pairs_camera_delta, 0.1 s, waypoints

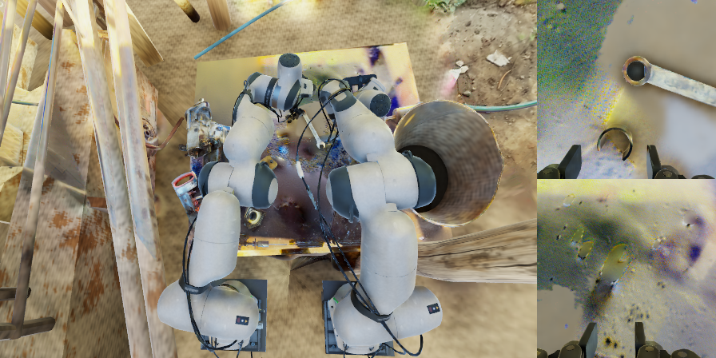R 330 -328 1186, -2 -31 95, 99 -12 -2, 35. L 94 -292 1261, 8 28 96, 66 70 -26, 57. Camera 1150, -6 -34 -94

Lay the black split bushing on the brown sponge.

R: rotation rx=-0.2 ry=+0.0 rz=+0.2 grip=+1 | L: position x=-2 y=+0 z=+1 rotation rx=+0.4 ry=-0.3 rz=-0.1 grip=-1
